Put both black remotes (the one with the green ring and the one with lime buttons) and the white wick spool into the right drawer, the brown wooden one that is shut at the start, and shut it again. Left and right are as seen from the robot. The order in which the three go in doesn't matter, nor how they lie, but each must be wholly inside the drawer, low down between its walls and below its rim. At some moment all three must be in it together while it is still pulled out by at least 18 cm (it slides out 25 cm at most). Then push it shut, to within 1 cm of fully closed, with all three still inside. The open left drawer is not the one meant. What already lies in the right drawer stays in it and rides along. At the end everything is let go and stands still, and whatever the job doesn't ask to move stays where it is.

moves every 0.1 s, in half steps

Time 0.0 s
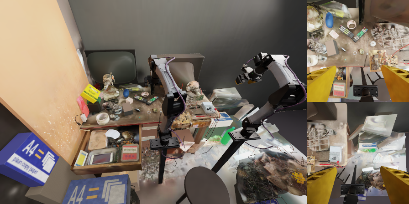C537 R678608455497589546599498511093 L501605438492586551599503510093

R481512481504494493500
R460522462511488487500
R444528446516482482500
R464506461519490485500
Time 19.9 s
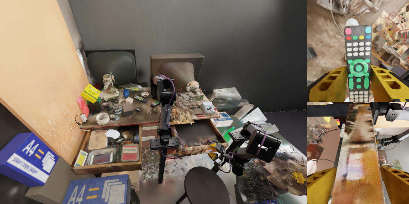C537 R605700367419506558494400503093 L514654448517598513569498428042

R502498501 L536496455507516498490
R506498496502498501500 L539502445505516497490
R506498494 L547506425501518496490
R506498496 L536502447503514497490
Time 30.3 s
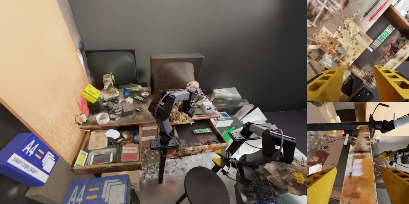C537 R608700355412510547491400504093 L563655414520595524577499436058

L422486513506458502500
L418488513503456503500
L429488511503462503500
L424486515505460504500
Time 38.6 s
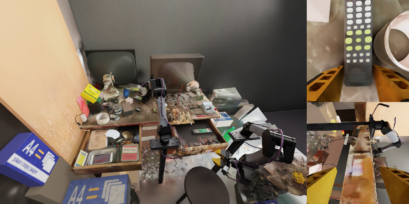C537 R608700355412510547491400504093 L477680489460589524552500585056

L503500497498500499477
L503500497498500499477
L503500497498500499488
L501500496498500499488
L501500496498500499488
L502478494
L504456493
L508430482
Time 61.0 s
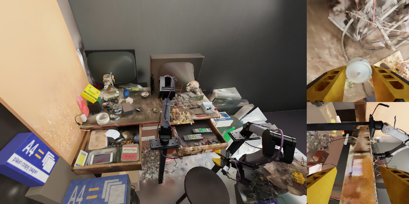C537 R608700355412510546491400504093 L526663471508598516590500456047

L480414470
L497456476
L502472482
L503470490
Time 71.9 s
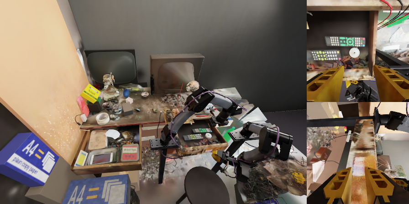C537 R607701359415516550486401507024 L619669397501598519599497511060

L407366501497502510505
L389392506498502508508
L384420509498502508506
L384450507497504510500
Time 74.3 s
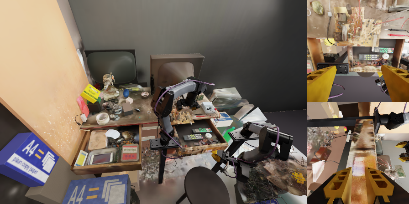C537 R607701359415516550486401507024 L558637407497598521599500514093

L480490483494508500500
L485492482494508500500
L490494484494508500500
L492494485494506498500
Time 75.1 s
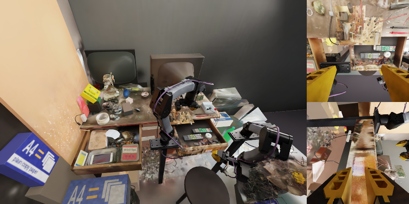C537 R607701359415516550486401507024 L556636405497598519599501511093

L498498493
hold
hold
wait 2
R498500518500508500500
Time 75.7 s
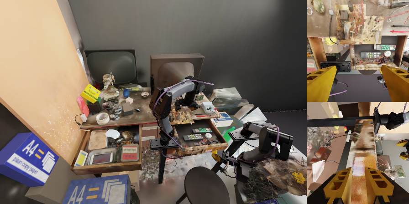C537 R607701359415516550486401507024 L556636405497598518599501511093

R496500539500514500500
R495500561502522501500
R494500570502524501500
R494500582502530501500
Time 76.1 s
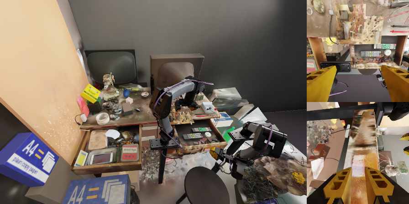C537 R605701366421515559488401510024 L556636405497598518599501511093

R494500597503536499500
R498500584503530499500
R500500584505532497500
R500500584503532499500
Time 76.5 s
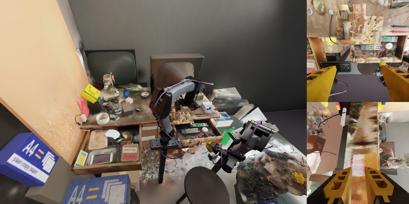C537 R604701380433515573490401512024 L556636405497598518599501511093

R500500571503528499500
R498500577503532497500
R497500581504536495500
R497500568504530495500
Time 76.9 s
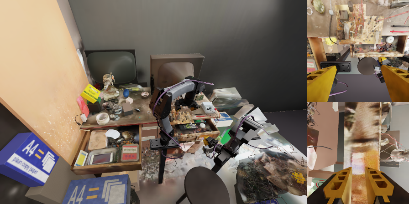C537 R603701392448515584494401514024 L556636405497598518599501511093

R499502575504532493500
R498502577504534493500
R494500563504530495500
R494500572504532493500
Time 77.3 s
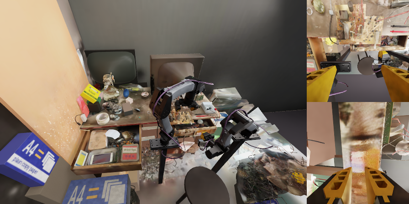C537 R602701404465515592496401515024 L556636405497598518599501511093

R493502573504532495500
R496502558502526494500
R497502556502524492500
R497504549503520490500
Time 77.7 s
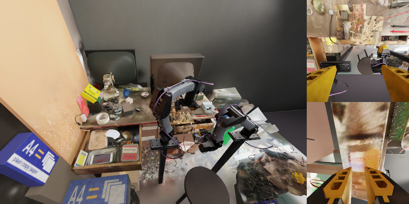C537 R601701414479515597499401516024 L556636405497598518599501511093

R497504535502514492500
R498504537502514492500
R498506533503514490500
R498506531503512490500
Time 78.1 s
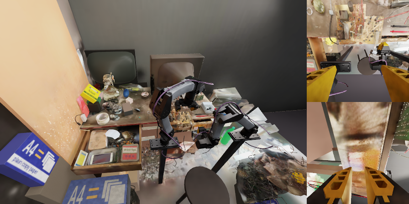C537 R601700419487515598500401516023 L556636405497598518599501511093

R498508531502512492500
R500510525502510492500
R501510523501510492500
R501510523501508492500
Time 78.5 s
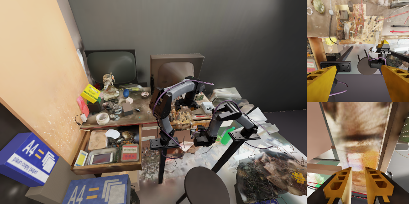C537 R600700422492515598500401515023 L556636405497598518599501511093

R501512523502508494500
R501512523502508494500
R498512518502508494500
R499514515502506494500
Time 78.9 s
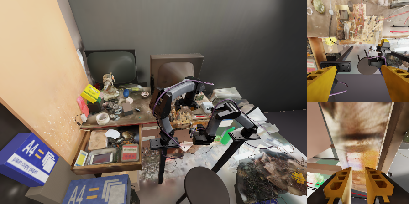C537 R600700424495515599499401515023 L556636405497598518599501511093

R499514510501504496500
R499514510
R498514512
R498514512
R498514512
R498514512
R498514512
R499514510
R499514510
R499514510
R499514510
R498514512
R500514494502496501500
R502514475502490501500
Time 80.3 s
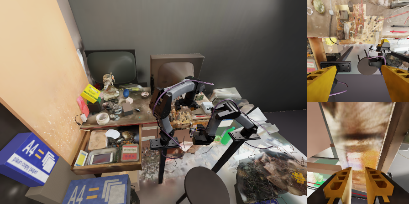C537 R601700424495515599498401515023 L556636405497598518599501511093

R507510460498484499517
R506506449497478497517
R503506459496482499509
R493498464494484504527
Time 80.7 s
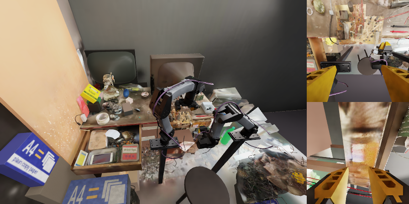C537 R604700419487515598493401514046 L556636405497598518599501511093

R486494466491488508527
R489494463490486505514
R489500469491488503500
R497504476490490499527
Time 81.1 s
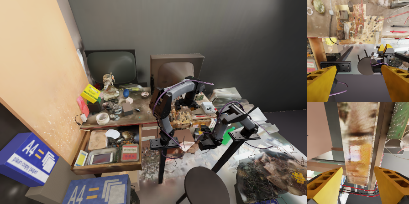C537 R603698415482516597494401515073 L556636405497598518599501511093

R497506478490492499527
R493506475489490501514
R492504472489490501500
R497504472487490500500
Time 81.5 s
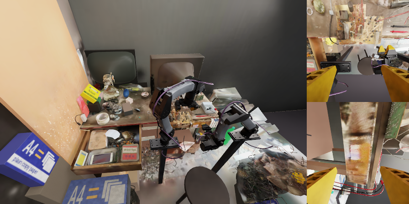C537 R603697413478517596494402516093 L556636405497598518599501511093

R493506475489490501500
R495508482490494499500
R496512486492496499500
R493512489492496499500
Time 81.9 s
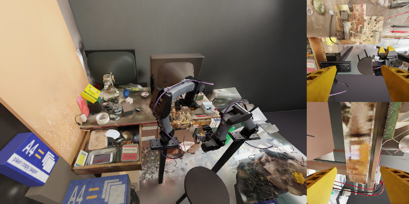C537 R603696411476518595494402517093 L556636405497598518599501511093

R493512489492496499500
R495512490492496499500
R493508489494496500500
R494506492
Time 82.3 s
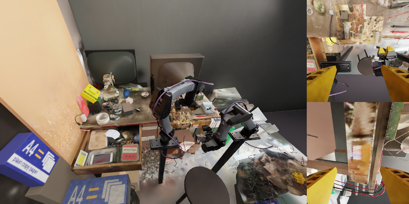C537 R603698410475521595493402520093 L556636405497598518599501511093

R495502496
hold
hold
hold
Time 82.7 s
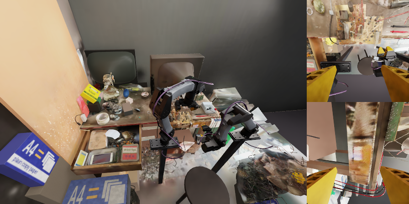C537 R602698410475522594493402521093 L556636405497598518599501511093

hold
hold
hold
hold
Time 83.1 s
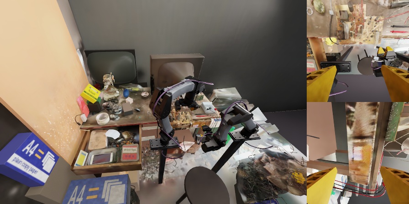C537 R602698410475522594493402521093 L556636405497598518599501511093

hold
hold
hold
hold
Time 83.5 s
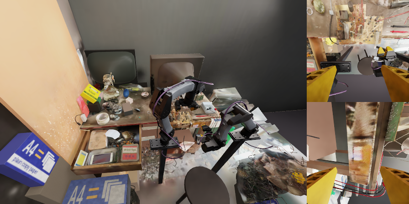C537 R602698410475522594493402521093 L556636405497598518599501511093

hold
hold
hold
hold
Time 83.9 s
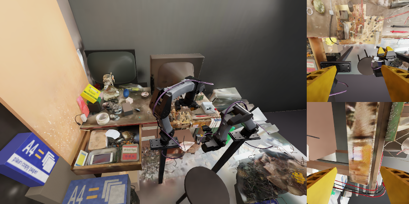C537 R602698410475522594493402521093 L556636405497598518599501511093

done
